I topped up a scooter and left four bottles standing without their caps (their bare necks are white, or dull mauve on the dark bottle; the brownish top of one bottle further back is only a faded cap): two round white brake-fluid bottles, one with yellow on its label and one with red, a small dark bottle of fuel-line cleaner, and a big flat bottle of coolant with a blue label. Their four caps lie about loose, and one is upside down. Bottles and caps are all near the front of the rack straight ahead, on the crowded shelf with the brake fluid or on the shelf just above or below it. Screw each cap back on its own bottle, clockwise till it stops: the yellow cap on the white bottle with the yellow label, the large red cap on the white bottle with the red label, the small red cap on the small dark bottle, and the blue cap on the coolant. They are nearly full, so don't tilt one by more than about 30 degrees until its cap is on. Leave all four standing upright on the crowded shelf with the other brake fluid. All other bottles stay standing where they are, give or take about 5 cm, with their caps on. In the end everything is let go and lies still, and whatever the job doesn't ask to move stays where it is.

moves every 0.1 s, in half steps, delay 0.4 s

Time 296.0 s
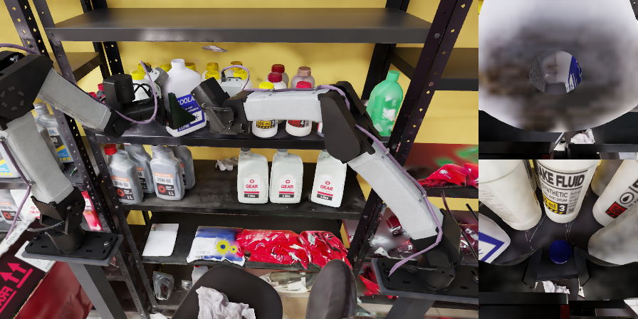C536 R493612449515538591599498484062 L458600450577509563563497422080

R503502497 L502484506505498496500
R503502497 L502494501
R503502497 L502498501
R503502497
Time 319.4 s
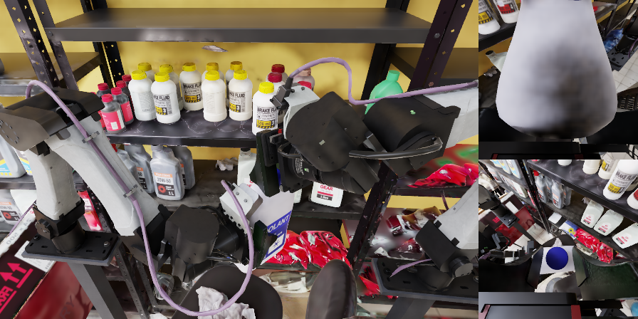C536 R507580352446535576582505556055 L511615349575511565565505424059

R494492487497484503500 L496512499498514499490
R492496486497486503500 L497506497498512499490
R494498487496488501500 L497504497497510497490
R495498489497488503500 L495506497497510497490
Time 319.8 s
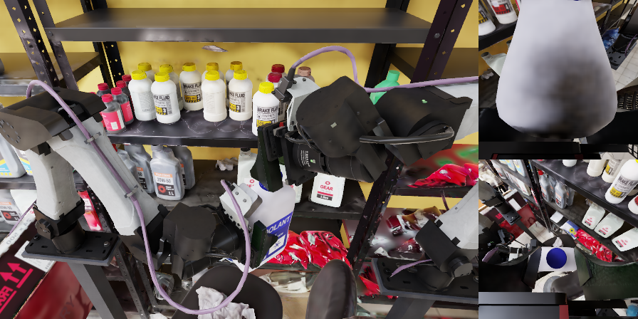C536 R508577353442535573579504561063 L511616349578511562562505422059

R495498489497488503500 L496504499497508497490
R497498490497490503500 L498498501498506499490
R498502494498494501500 L502492499
R499506496 L502490499
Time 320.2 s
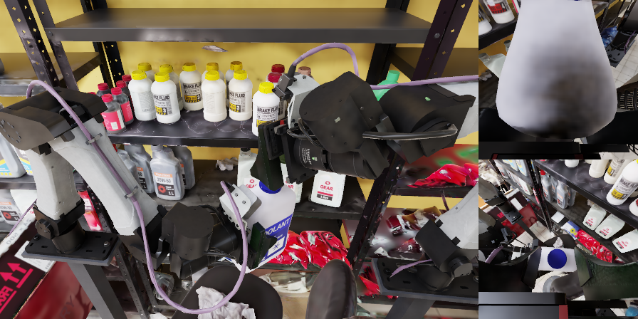C536 R508577352440536572578504563063 L511617349580511559559506419059

R499508498 L501488498
R500506500 L500488500
L498490501
L498490501
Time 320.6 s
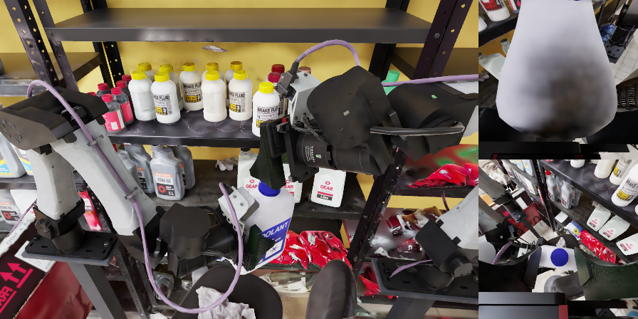C536 R507575351437535569575507566063 L510619349581513557556506418059

L498490501
R529496498500490500500 L486476523499498496490
R555492495500478500500 L471464546499496496490
R565486494500476500500 L467460553499494496490
R568476491501470502500 L466458564501494498490
R570488489501466498500 L465466562502496499490
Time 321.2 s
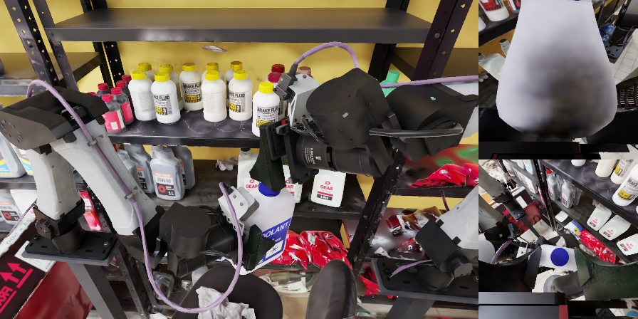C536 R507576351436536568575506566063 L510619349582512556556506417059

R563506488502468491500 L466482549504500505490
R540510489503476489500 L466486549504500507490
R517516487503484487500 L466486549505504509490
R505524488502490485500 L468492542505506509490
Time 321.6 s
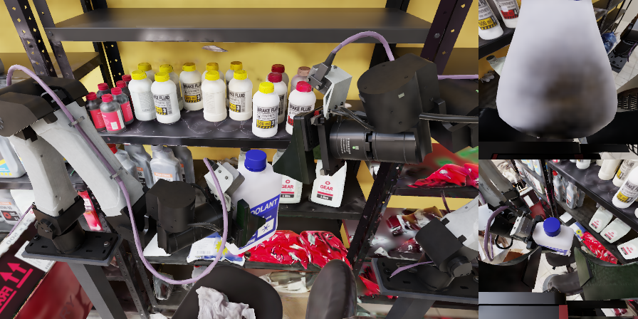C536 R518573351427533560566510574063 L505610358580509559559501419059

R504524493501494487500 L466492549505504509490
R503522495501496487500 L466494549505504509490
R503520495501496489500 L472498541505506511490
R503516497500498492500 L470498542505506511490
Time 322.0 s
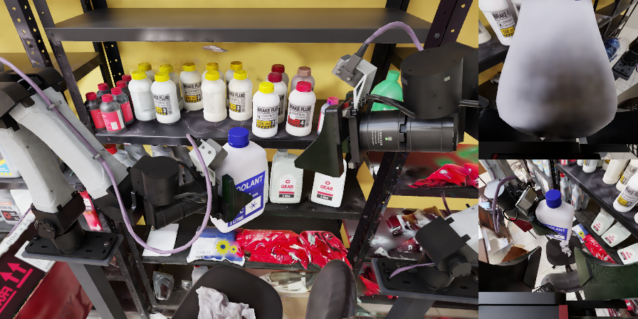C536 R524570350421531553559511580063 L498604368578507562562499422059

R501510498 L469496546505506509490
R501506498 L475498538503508510490
L472496541503508510490
L471494544502508508490
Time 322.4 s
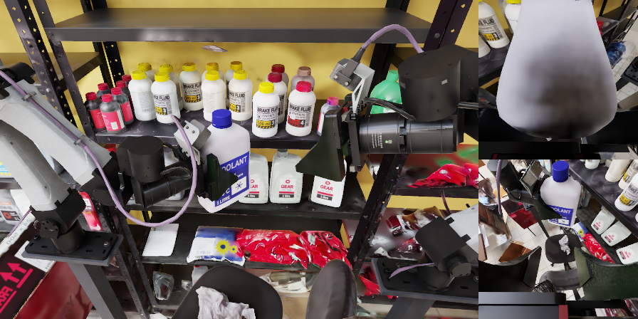C536 R524572349421534552557509582063 L490600379576506565565499424059

L476498534502510508490
L475496536502510508490
L475496538502510508490
L480496531502512506490
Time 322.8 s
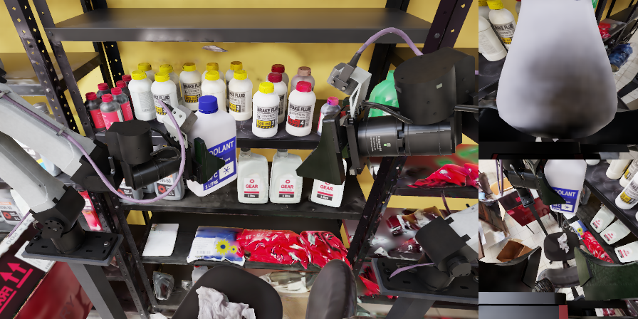C536 R525573349422536552557507582063 L483596388574506567568500426059

L476490534501512504490
L475486536501512502490
L481484530501514502490
L478478531502512499490
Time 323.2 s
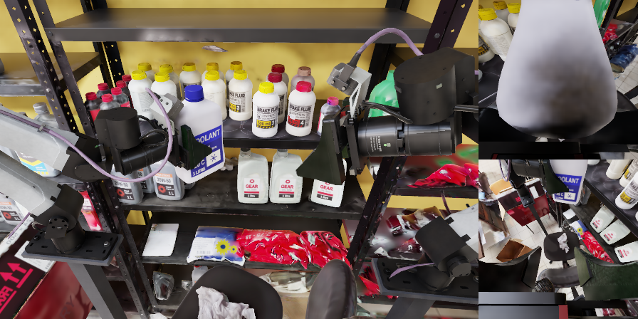C536 R525573349422536552557507582063 L474594398571506570570501429059

L477476529502514499490
L482474524502514499490
L480468526503512497490
L485464521503514497490
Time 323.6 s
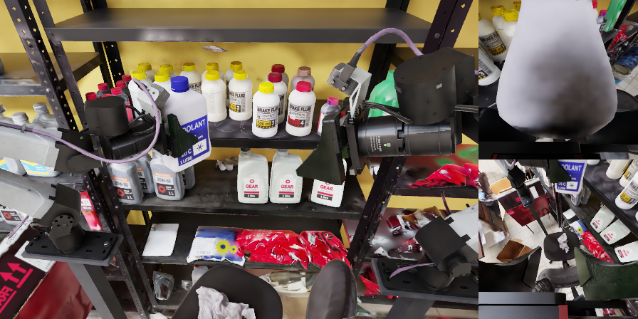C536 R525573349422536552557507582063 L465593407568507573573501431059

L487458520505516495490
L497452513507516494490
L507444509508516492490
L512438505510518491490
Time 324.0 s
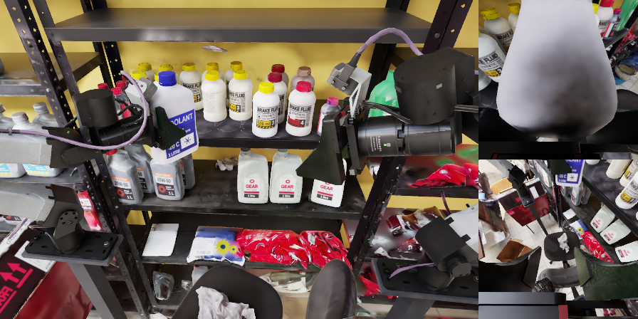C536 R525573349422536552557507582063 L456593414566509575575501434059

L512432507511516489490
L511426509515514487490
L513420511517512487490
L515418510517514487490
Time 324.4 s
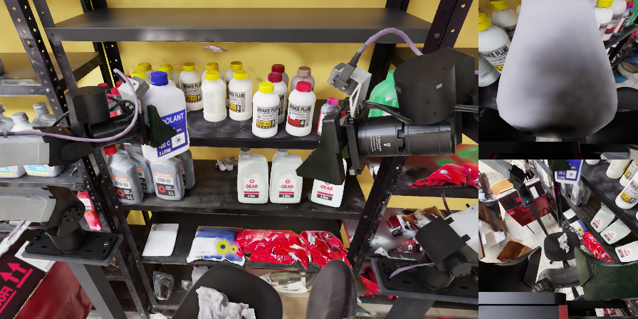C536 R525573349422536552557507582063 L450595417565513575576500435059

L513416511517512487490
L513416511517512487490
L517414508517512487490
L523412506519512486490
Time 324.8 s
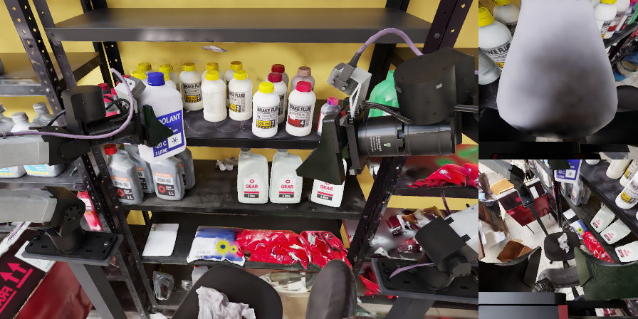C536 R525573349422536552557507582063 L448595419565514575575499434059

L524412506519512486490
L526412505519512486490
L524412506519512486490
L524412506519512486490
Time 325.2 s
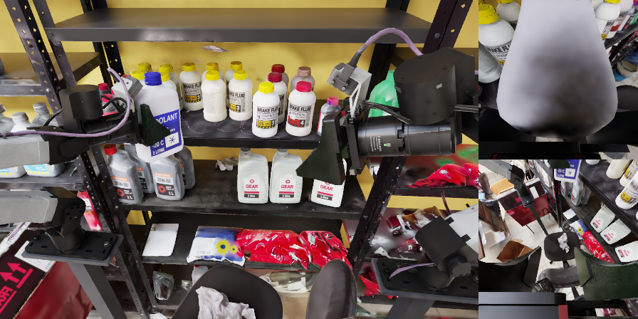C536 R525573349422536552557507582063 L446596420565515575576498435059

L523416506520510488490
L517432508516506489490
L510456507512504492490
L506476507509502495490
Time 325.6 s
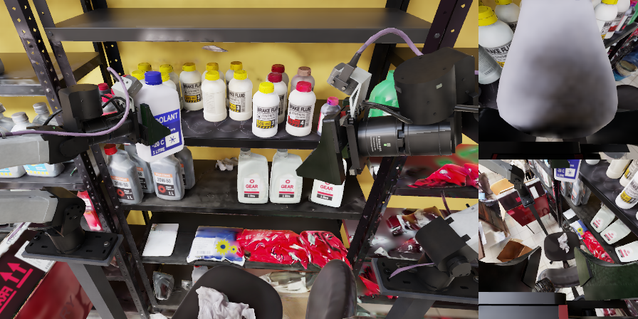C536 R525573349422536552557507582063 L447594419566514574575498433059

L504484507507500496490
L502480508509498495490
L500476506511498495490
L500474506510498493490
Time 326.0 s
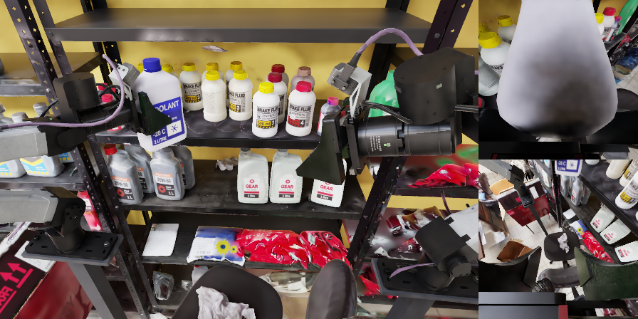C536 R525573349422536552557507582063 L449587420570509571572498430059

L500474506510498493490
L500474506510498493490
L500474506510498493490
L500474506510498493490
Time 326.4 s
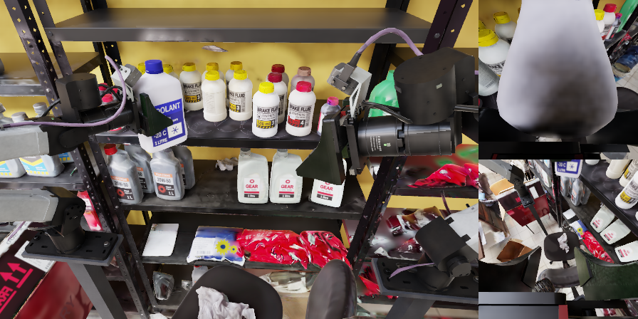C536 R525573349422536552558507581063 L449588420570510571571498430059

L499474504510498493490
L512464528514500492490
L522456550518502489490
L528456571518502489490
L530446577521504488490
L534432576525506485490
L536424575529508484490
L538424577529508484490
L538432575527508486490
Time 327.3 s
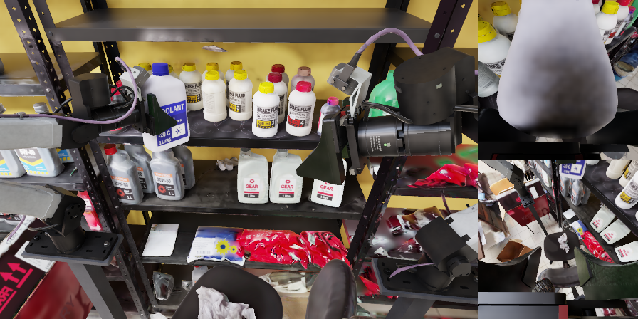C536 R525573349422536552558507581063 L450592426568514572573497432059

L538440575523508487490
L535446571522508490490
L528446548522508490490
L522454533522506490490
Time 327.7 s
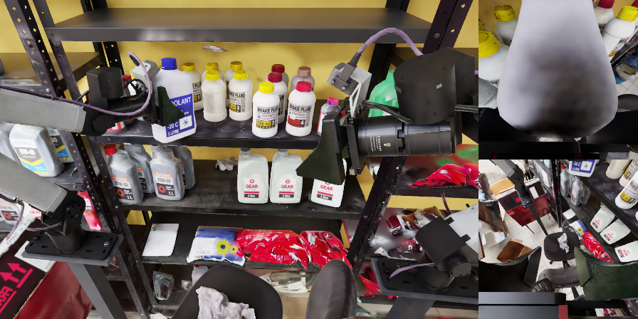C536 R525573349422536552558507581063 L453593440567514573574496433059

L519458522522506490490
L519466517522506490490
L515474515520506490490
L512478507520506490490
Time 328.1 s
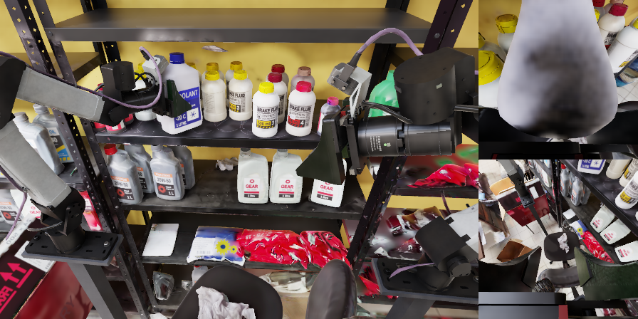C536 R525573349422536552558507581063 L457593451567513573574496433059

L509480504520506490490
L510480497518506491490
L507488494515506494490
L506498490511506495490
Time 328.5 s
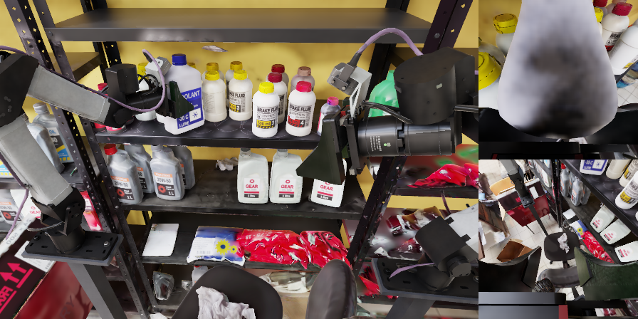C536 R525573349422536552558507581063 L458595454567511573574497433059

L505508488507506496490
L503516487505504496490
L502522485504504499490
L502524485
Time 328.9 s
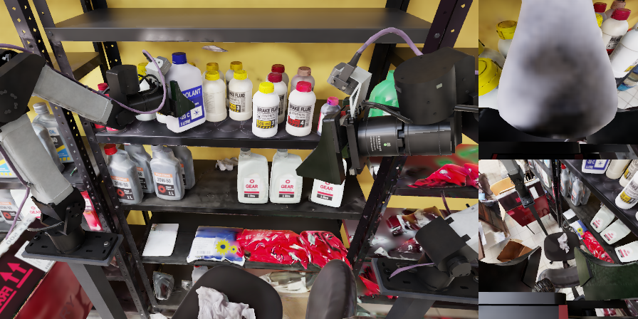C536 R525573349422536552558507581063 L459593455568507573574498432059

L502518485
L502512485505504496490
L502510485503504497490
L502510485504504499490
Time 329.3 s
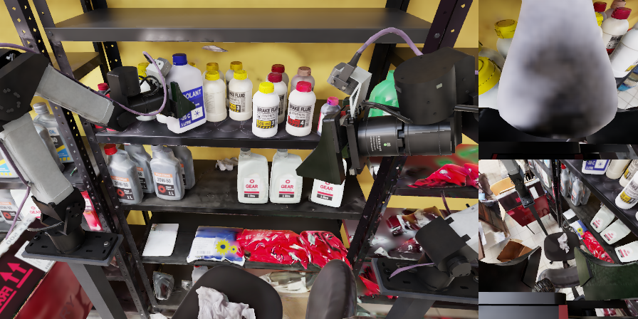C536 R525573349422536552558507581063 L459595455568507573573498432059

L502510485504504499490
L502510485504504499490
L502510485
L503508489
